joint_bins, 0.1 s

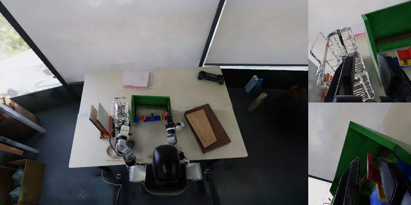R joints -15 2 24 -3 66 -19 -17, 377 -51 127, 100 6 1, 3 -36 -93, 22. L joints -15 7 29 -46 26 53 -54, 320 224 179, 98 -11 -15, -15 -96 -25, 29. Camera -99 42 1175, 49 0 -87, -3 -100 -2

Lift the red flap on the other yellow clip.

135 121 129 117 129 132 126 69 136 119 115 133 133 112 139 92
